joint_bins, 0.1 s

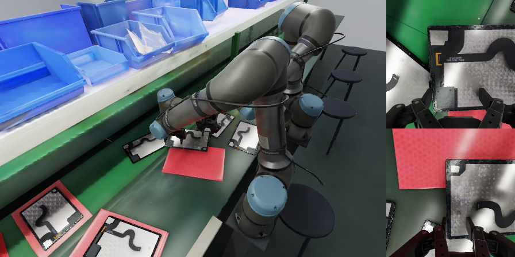R joints -33 -107 -119 -41 87 -59, 400 43 32, 7 4 -100, 89 44 8, 39. L joints -88 -111 -114 -48 91 66, 521 192 16, -6 -2 -100, -90 -44 7, 88. Camera 18 680 790, 43 -58 -69, -80 -60 0

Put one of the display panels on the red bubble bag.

138 128 127 128 127 138 111 136 136 116 132 128 136 255
